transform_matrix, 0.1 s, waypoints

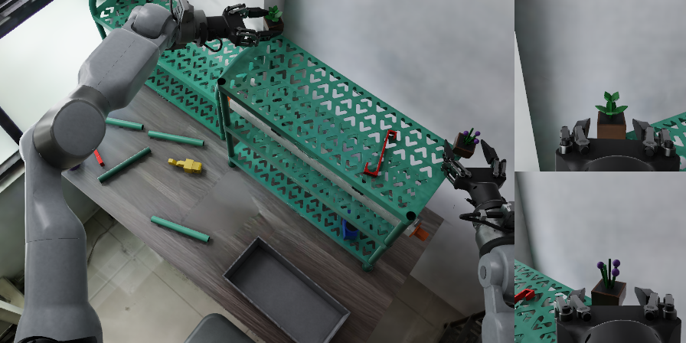R 790 -85 469, 76 59 -27, 61 -79 1, 75. L 802 418 473, 82 -52 -25, -54 -84 0, 64. Camera 155 -40 1320, 34 27 -90, 62 -79 0
right matrix: 0.212 0.611 0.763 0.790 0.174 -0.791 0.586 -0.085 0.962 0.009 -0.274 0.469; gripper: 0.075
left matrix: 0.205 -0.538 0.818 0.802 -0.134 -0.843 -0.521 0.418 0.969 -0.002 -0.245 0.473; gripper: 0.064

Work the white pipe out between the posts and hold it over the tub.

right matrix: 0.208 0.618 0.758 0.789 0.164 -0.786 0.596 -0.083 0.964 0.001 -0.265 0.470; gripper: 0.076
left matrix: 0.205 -0.536 0.819 0.802 -0.133 -0.844 -0.519 0.419 0.970 -0.002 -0.244 0.473; gripper: 0.065
